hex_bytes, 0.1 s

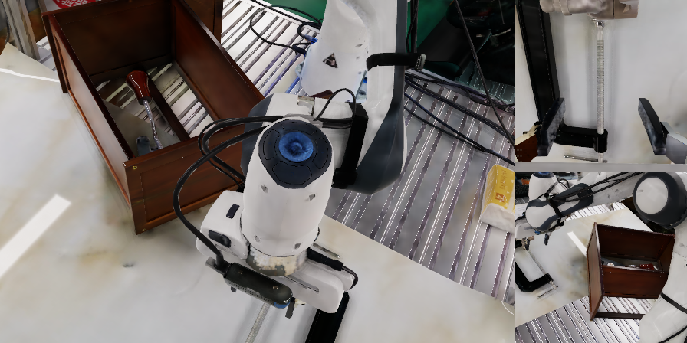R 83 661 277, 4 100 -3, -91 4 42, 77. Camera 776, 9 79 61, 99 -11 0

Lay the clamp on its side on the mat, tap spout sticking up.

8027FA7067CA7F97FF000
